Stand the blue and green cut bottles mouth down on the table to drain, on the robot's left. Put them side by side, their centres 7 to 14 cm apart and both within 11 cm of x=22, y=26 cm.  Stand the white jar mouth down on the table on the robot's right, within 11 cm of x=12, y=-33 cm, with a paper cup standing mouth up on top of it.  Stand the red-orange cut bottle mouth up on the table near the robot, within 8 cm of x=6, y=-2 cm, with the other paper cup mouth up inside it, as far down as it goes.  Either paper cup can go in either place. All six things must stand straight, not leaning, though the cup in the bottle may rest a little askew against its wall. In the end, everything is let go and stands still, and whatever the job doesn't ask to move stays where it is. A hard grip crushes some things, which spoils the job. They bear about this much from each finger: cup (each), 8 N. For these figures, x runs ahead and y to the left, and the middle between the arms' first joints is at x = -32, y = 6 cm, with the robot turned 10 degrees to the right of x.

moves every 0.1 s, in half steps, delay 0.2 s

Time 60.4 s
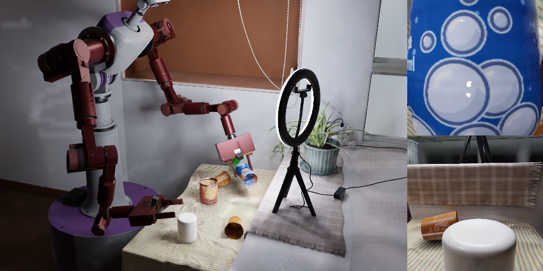C520 R475706619595479477476500403092e415644594 L544714710531592475407525475070e457661793

L500474500e517498508
L500472500
L500474500
L500474500
L500474500
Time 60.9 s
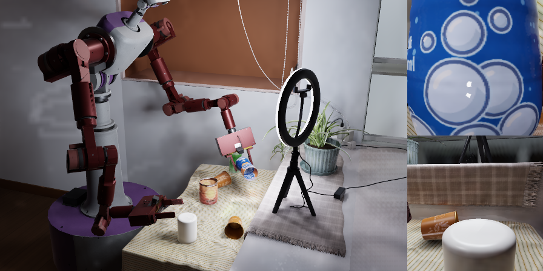C520 R475706619595479477476500403092e415644594 L544707710531592475407525475070e459661793

L500486500
L500496500
hold
hold
hold
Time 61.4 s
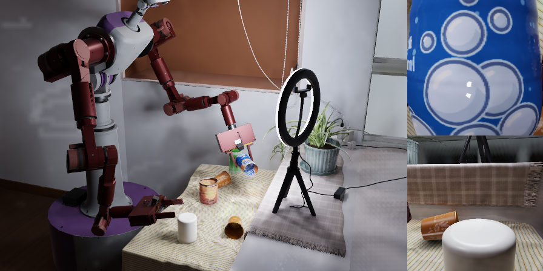C520 R475706619595479477476500403092e415644594 L544703710531592475407525475070e460660792

hold
L503504505503502498500e500500500
L506520520514508493500e499502503
L507536539528516488500e494504506
L513546559541522482500e491506508
L519550572551528476500e488506511
L522546584560534475500e484508513
L524536590567538475500e486508514
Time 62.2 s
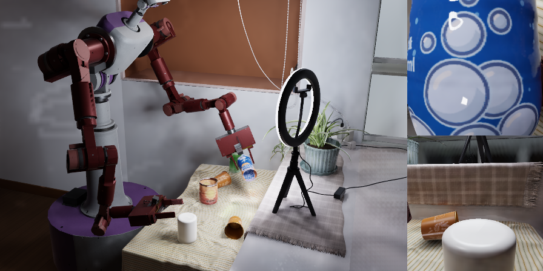C520 R475706619595479477476500403092e415644594 L547710720540591493408540496070e459661793

L525522589573538476500e486508514
L526506583576540476500e484508515
L527490573576540476500e482508517
L523478559575538479500e484508515
L519470543570534482500e486506514
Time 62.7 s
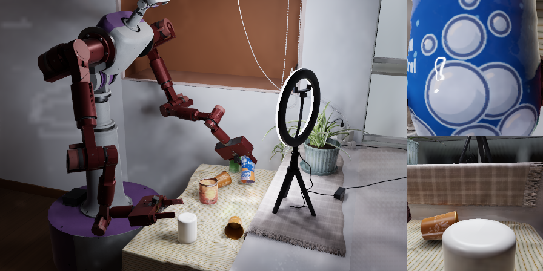C520 R475706619595479477476500403092e415644594 L554715743565570529429540558070e455663797

L514466529561528484500e487506513
L508468516551524486500e489504512
L506474508537518490500e492504510
L501486504521508496500e496502505
L498494501508502497500e500500500
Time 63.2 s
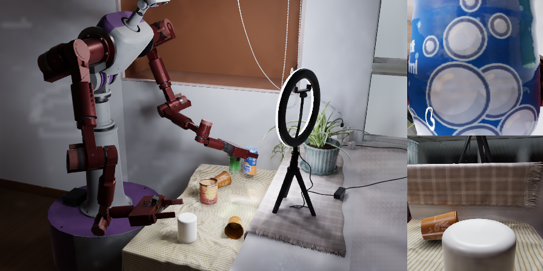C520 R475706619595479477476500403092e415644594 L558707752583538540455505589070e452665800

L502498499
hold
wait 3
L499510498
L498518497
L499520498
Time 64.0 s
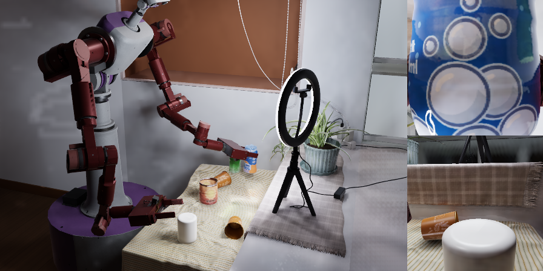C520 R475706619595479477476500403092e415644594 L558707753585534541457499590070e451665801

L501520497
L502520499
L500520500
L500520500
L500520500
